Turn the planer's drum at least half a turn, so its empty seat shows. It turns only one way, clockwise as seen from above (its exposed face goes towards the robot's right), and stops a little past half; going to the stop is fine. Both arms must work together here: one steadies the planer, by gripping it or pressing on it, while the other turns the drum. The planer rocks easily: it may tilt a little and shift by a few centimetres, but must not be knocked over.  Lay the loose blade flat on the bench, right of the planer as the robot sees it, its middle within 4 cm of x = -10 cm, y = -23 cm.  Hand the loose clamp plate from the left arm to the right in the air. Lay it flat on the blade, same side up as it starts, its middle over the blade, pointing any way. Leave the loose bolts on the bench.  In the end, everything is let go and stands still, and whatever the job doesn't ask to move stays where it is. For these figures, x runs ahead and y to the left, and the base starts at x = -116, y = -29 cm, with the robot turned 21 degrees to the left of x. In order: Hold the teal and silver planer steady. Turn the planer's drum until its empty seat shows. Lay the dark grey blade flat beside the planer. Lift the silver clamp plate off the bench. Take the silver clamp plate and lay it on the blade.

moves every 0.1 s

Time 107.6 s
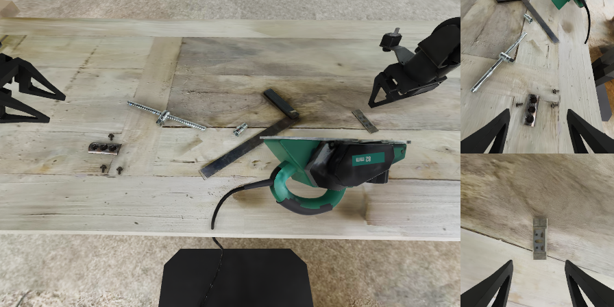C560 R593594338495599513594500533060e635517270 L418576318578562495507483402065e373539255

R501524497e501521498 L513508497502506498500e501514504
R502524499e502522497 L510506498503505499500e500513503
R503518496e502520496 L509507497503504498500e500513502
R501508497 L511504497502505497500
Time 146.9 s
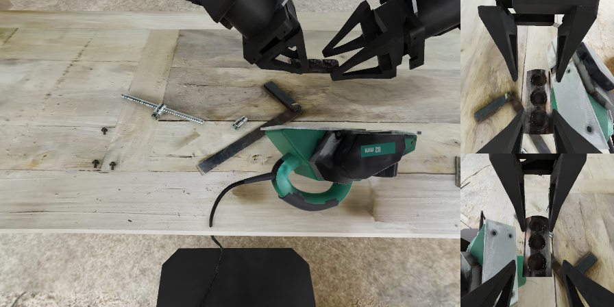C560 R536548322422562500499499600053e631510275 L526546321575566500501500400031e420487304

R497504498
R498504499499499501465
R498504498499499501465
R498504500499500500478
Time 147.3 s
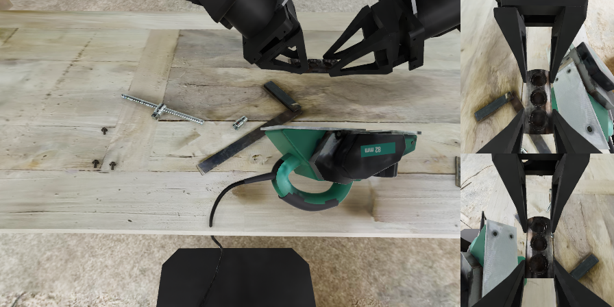C560 R536548322421562499499499600031e631510275 L526546321575566501501500400031e420487304

R499504500499500500488
R498504500499499500488
R498504500499500500488
R498504500
R498504500
R498504500
R498503500
R498503500
R498504500
R499504500
R499504500
R499504500
R498504500
R499504500
R498504500
R498503500
R499503500
R499504500
R499504500
R499503500
R499503500
R499504500
R499504500
R499503500
R498503500
R499504500
R499504500
R499503500
R498504500 L499502500500500500522
R499504500 L499502500500500500522
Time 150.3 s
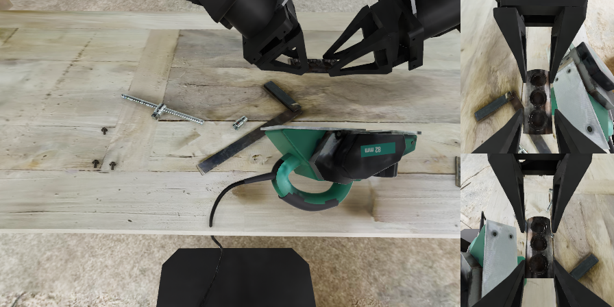C560 R536548322422562499499499600031e631510275 L526546321575566501501500400043e420487304

R499503500 L499502500500500500515
R499503500 L498502500
R499503500 L489498501
R499503500 L479494501
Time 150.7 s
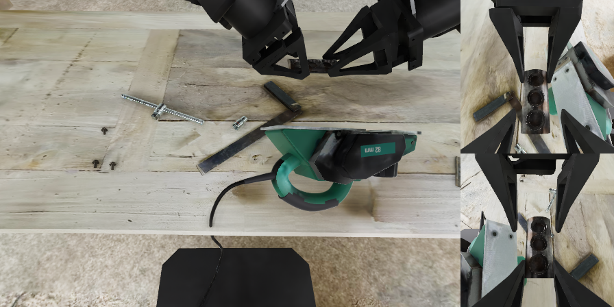C560 R536548322422562499499499600031e631510274 L525546321575566499500499400051e419487304

R514502500 L471491504501498500505
R529501499 L469488504501498500505
R530502505 L479490500
R538501508500505500490 L479492500
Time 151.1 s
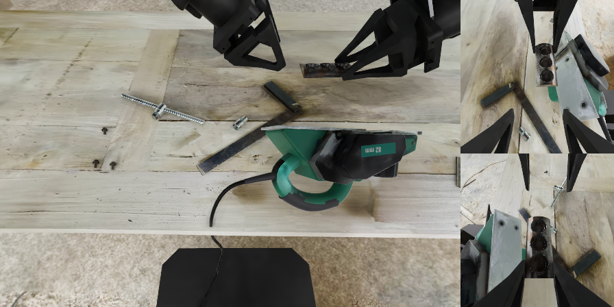C560 R542548320422562496494500600031e633510272 L516543322575566500501499400055e411486299

R540500504 L474493499
R537500506499505500490 L475492502
R539503504499506500490 L474491503
R540505499500505500490 L472491499
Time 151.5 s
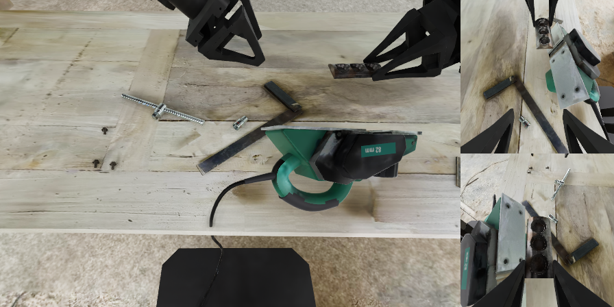C560 R553548319422562496494500600031e636509265 L508540321575566500500499400055e404485294

R539505500500507500490 L472491501
R540507498500509500490 L472492503
R539509494500510500490 L472493500
R540510491499510500490 L471493502
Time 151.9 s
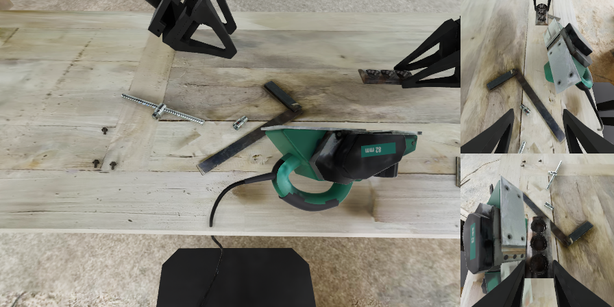C560 R566551317421562503503499600031e640509256 L498537321575566499500500400055e397485289

R540510489499509500490 L481496503
R539510490500509500490 L492499503
R542511490500510500490 L497501501
R531507494499508500490 L497501501
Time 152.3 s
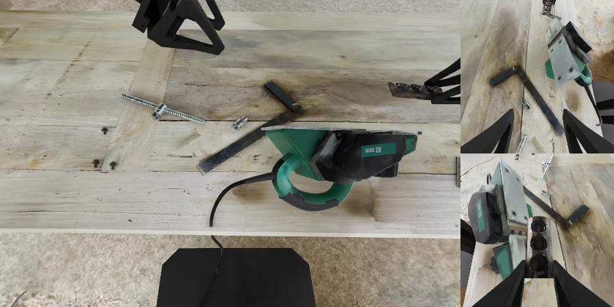C560 R578554314421561509511499599031e643508246 L495536321575566500501500400055e394485286

R531507494499508499490 L497501500
R533508491500507500490 L497501500
R544511487499510499490 L498501500
R533507493499508499490 L498501501
